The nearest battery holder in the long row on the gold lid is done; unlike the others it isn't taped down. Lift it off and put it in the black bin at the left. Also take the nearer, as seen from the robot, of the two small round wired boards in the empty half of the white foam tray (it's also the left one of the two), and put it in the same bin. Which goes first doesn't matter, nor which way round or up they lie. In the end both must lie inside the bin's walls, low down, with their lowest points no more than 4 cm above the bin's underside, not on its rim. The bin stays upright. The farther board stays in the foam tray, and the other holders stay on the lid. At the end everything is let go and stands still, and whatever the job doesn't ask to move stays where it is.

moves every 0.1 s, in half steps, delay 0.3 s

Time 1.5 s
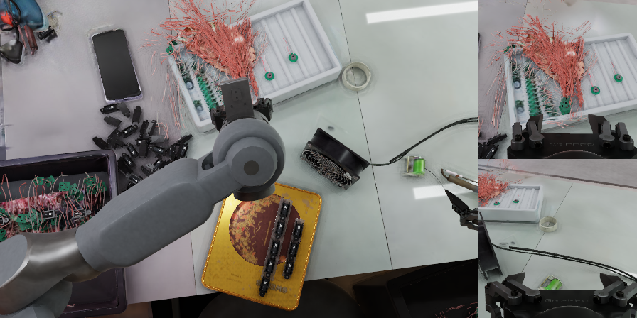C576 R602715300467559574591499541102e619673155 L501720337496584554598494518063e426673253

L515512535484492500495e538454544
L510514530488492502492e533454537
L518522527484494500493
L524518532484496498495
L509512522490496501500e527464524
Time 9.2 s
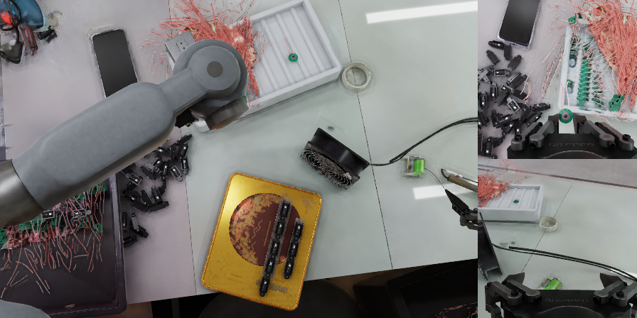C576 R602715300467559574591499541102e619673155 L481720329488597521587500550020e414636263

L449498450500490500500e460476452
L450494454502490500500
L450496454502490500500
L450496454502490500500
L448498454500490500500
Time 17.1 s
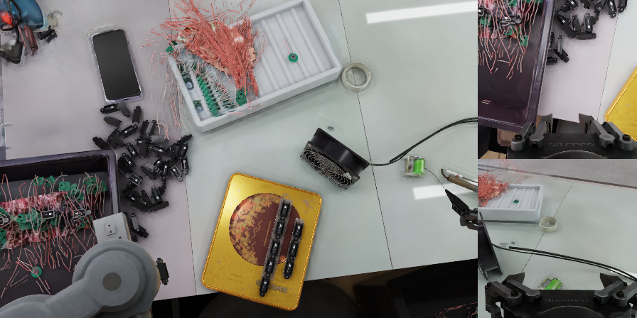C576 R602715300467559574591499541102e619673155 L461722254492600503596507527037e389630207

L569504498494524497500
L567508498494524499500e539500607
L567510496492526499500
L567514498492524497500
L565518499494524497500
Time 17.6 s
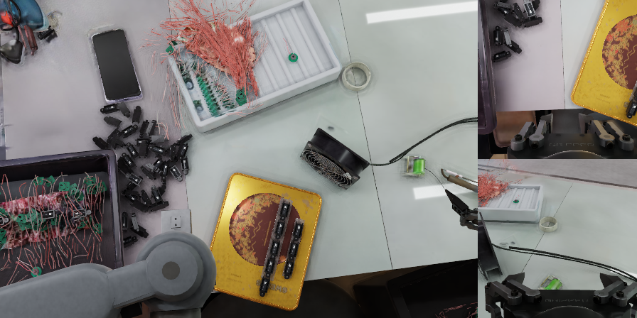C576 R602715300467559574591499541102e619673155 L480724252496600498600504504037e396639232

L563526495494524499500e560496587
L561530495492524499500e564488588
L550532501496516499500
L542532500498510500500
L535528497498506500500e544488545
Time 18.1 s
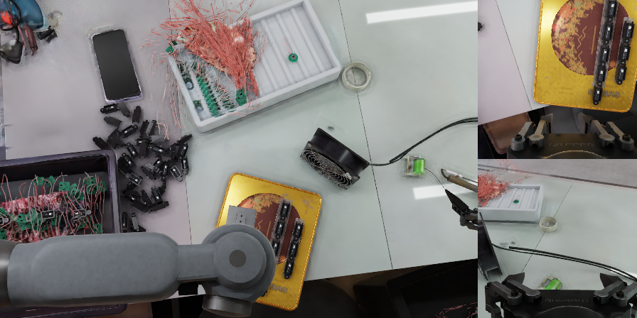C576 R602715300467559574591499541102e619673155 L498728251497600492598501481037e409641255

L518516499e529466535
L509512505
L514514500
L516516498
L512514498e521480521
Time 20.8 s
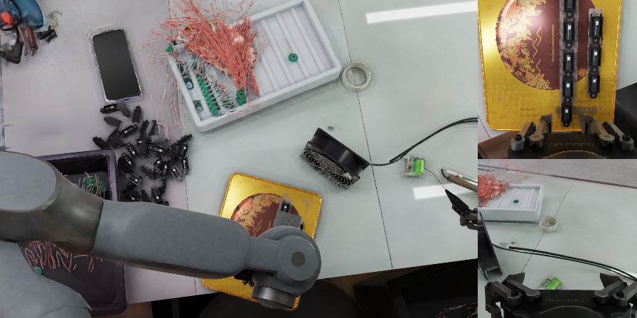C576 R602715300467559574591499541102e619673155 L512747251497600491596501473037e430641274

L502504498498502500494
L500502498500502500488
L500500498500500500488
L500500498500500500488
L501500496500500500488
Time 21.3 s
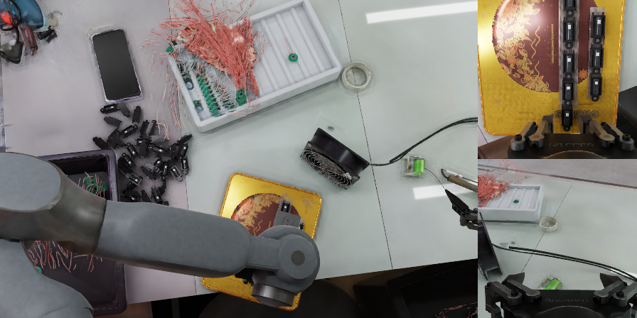C576 R602715300467559574591499541102e619673155 L512750251497599490596501473031e430642274

L501500496500500500488
L501500496500500500490
L500500498500502500492
L500500498500502500495
L500500498500500500495
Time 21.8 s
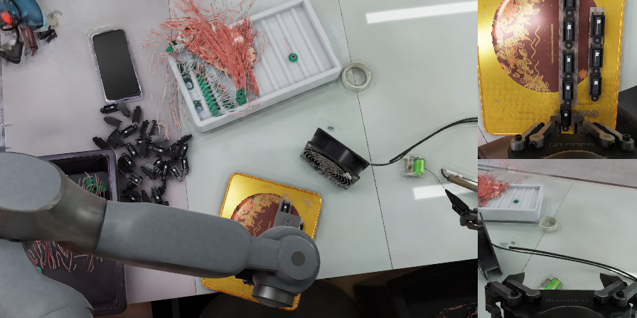C576 R602715300467559574591499541102e619673155 L512749251497599491596501473015e430642274

L500500498500500500504
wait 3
L500488498
L500474500
L502450502
L499434504
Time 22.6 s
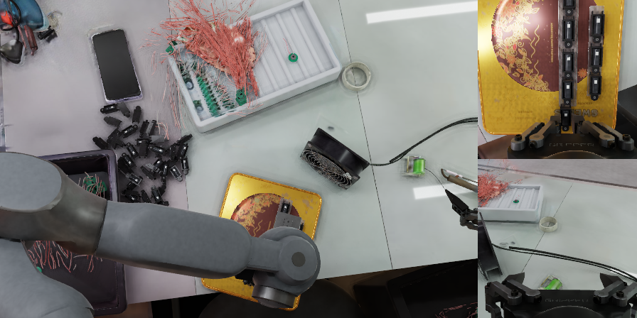C576 R602715300467559574591499541102e619673155 L512749250496599490596501473015e430642274

L497428506502496498500
L491428505502492498500
L479432505504484501500
L469436506506480501500
L455448506506478501500
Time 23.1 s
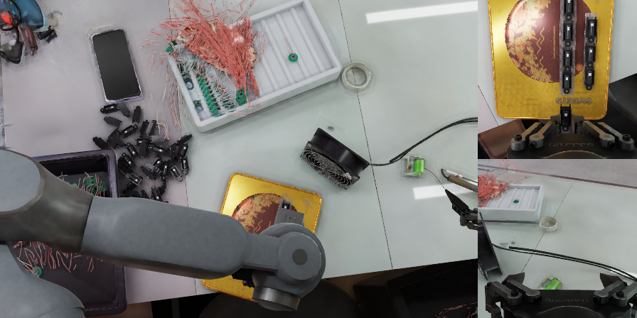C576 R602715300467559574591499541102e619673155 L511735250497599490597501475015e427636273

L447460500504474501500
L439474501504474501500
L437484503504476501500
L433490504504476501500
L430494506506474501500
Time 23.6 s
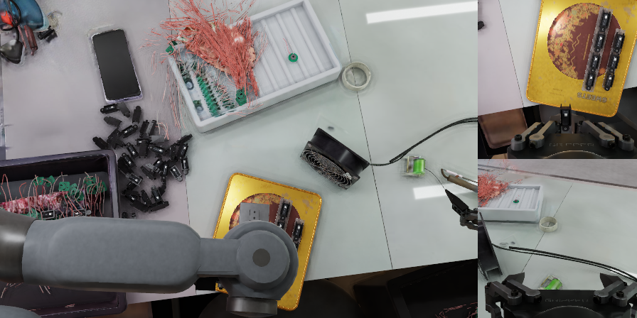C576 R602715300467559574591499541102e619673155 L500722252497600494600503495015e413634261

L430496506506474503500e446464413
L431498504504476503500e454464411
L428498506506474501500
L428498506506474501500
L430496506504476501500
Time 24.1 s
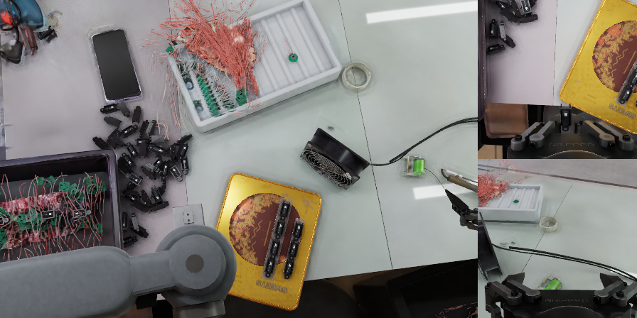C576 R602715300467559574591499541102e619673155 L483721253496600497598504518015e397629239

L432496508504476503500
L430498508506474503500
L428498508506474503500
L428498508506474501500
L428498510506474501500
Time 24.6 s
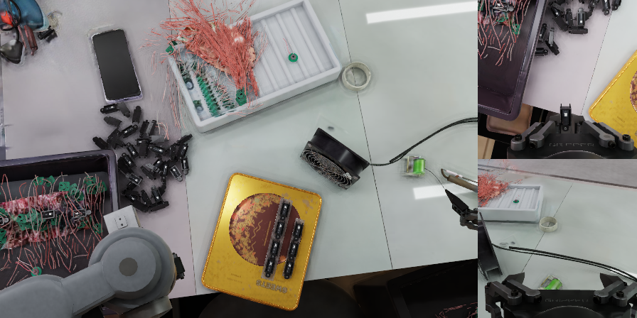C576 R602715300467559574591499541102e619673155 L465720255495600500592505540015e389625213

L428498510506474503500
L428496512506474503500
L428496512506474501500
L426496511506474501500
L426502510506472503500
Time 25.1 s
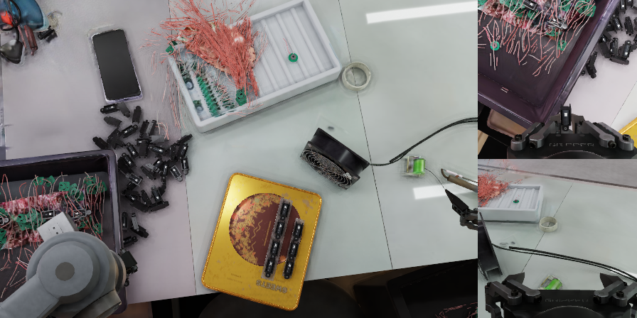C576 R602715300467559574591499541102e619673155 L446720256492600503580504560015e389624191

L428508510506472503500
L430518508506474501500
L430528506504474501500e507482477
L437542501502478502500e503480492
L443548504504482503500
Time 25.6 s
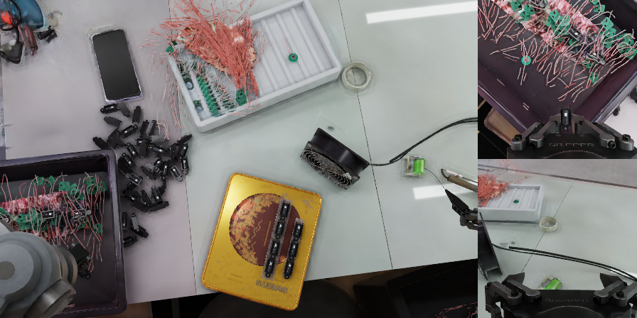C576 R602715300467559574591499541102e619673155 L429721258490599506564502577015e392623177

L458558500502488500500
L464566497500492502500
L476564497
L484554498
L488544498
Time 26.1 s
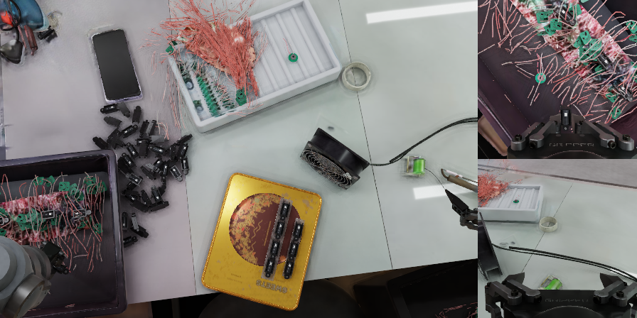C576 R602715300467559574591499541102e619673155 L415732260488599508552500586015e392621176

L492526499
L494522497
L494522501
L494524497
L494518499
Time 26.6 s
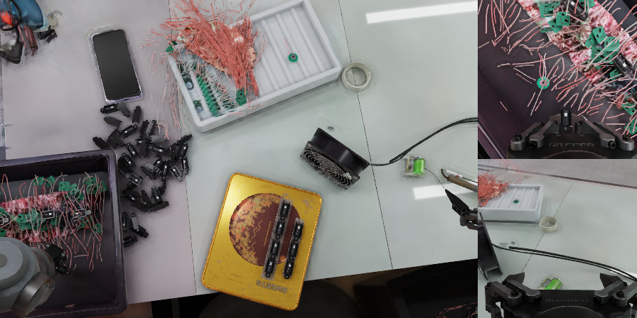C576 R602715300467559574591499541102e619673155 L413743259487599507551500586015e391621181

L496516499
L496516501
L496516499
L496516499
L496510499
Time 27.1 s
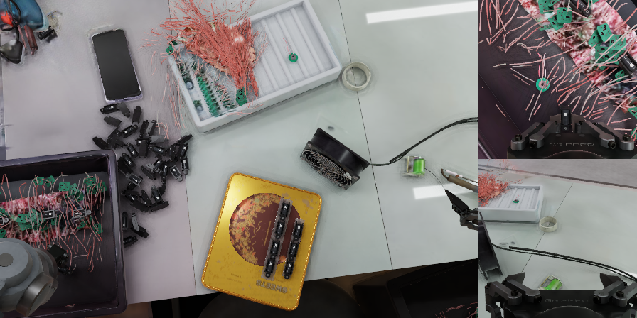C576 R602715300467559574591499541102e619673155 L412748260487599507551500586015e390622184

L496504499
hold
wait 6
L498502498500500500523
L498502498500500500523
L500500498500500500517
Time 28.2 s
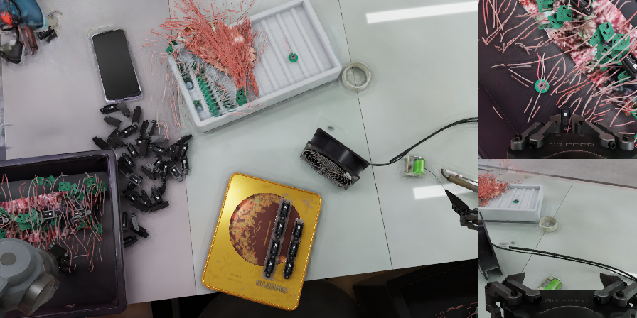C576 R602715300467559574591499541102e619673155 L411750260487599507551500586015e390622185

L500500500500500500505
hold
hold
hold
L500472500
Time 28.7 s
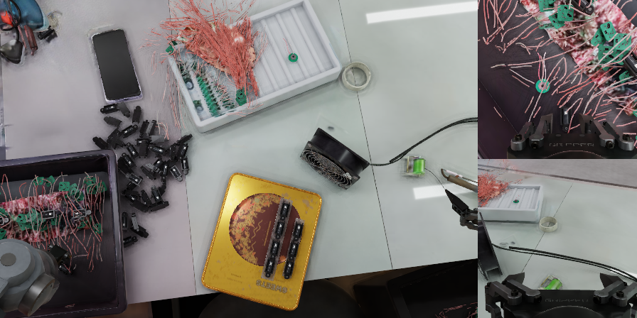C576 R602715300467559574591499541102e619673155 L411750260487599507551500586037e390622185

L500444500
L501426508
L503424507
L503424507
L503424507
L503424507
L501424506
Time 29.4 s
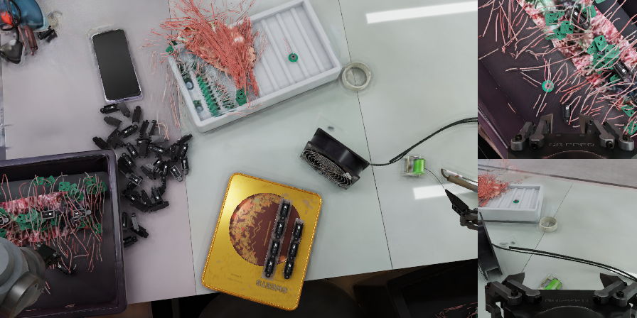C576 R602715300467559574591499541102e619673155 L411736259487599506550501586037e392621177

L501454506
L501484506e500492498
Le500490502
hold
hold
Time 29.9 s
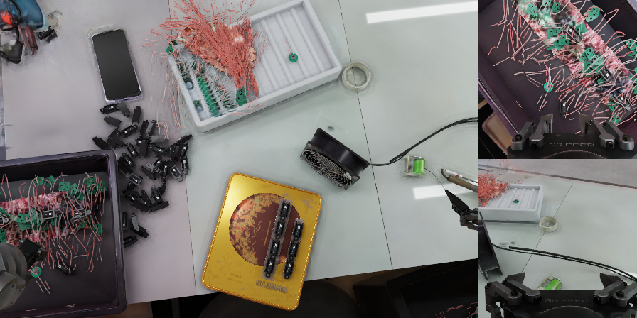C576 R602715300467559574591499541102e619673155 L411721259487599507551501586037e394621170

hold
hold
hold
hold
hold
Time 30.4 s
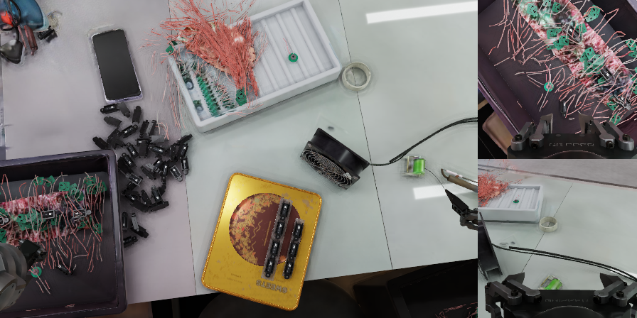C576 R602715300467559574591499541102e619673155 L411721259487599507551501586037e394620171

hold
hold
hold
hold
hold
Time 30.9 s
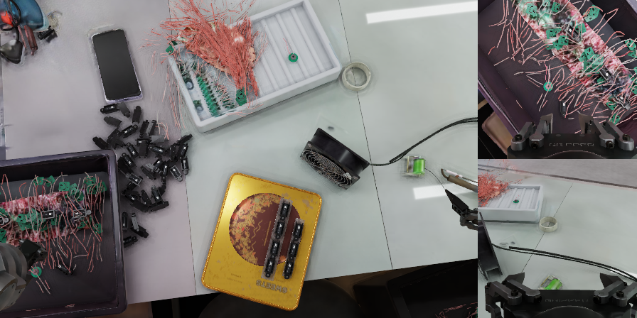C576 R602715300467559574591499541102e619673155 L411721259487599507551501586037e394620171

hold
hold
hold
hold
hold
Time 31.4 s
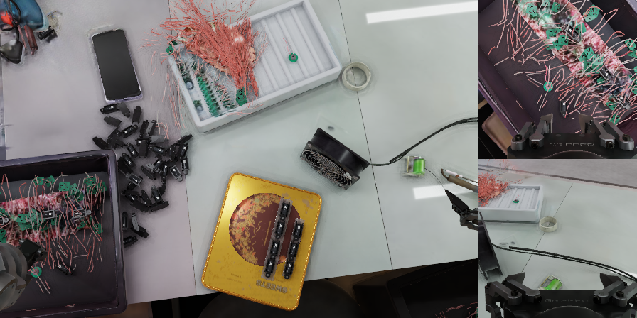C576 R602715300467559574591499541102e619673155 L411721259487599507551501586037e394620171

done
